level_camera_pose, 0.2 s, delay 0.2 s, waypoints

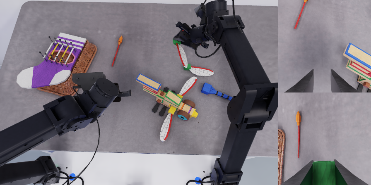R 151 657 505, -57 73 37, 76 64 -11, 24. L -90 626 291, 21 67 71, 97 -24 -5, 18. Camera 824, 0 92 39, 100 0 0
R538664376443573537576564489024 L477656323521567571597476495018

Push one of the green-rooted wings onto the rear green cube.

R521657375437568538563573472009 L507649331511541591585448513017
